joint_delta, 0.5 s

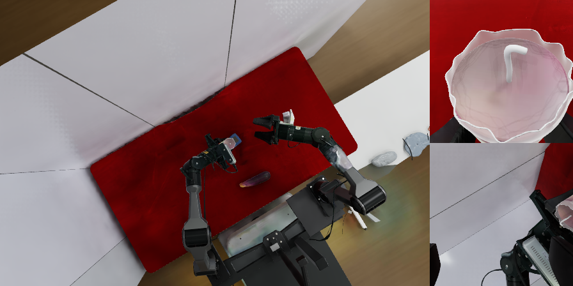R joints -1 80 -56 87 44 10, 386 -152 341, 64 71 -28, -49 9 -87, 83. L joints -24 123 -93 -53 53 95, 392 -32 165, 3 -73 -68, -100 0 -4, 48. Camera 367 50 1423, 5 -3 -100, -52 -86 0

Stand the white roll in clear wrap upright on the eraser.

R500500500500500500501 L496526538354466591455
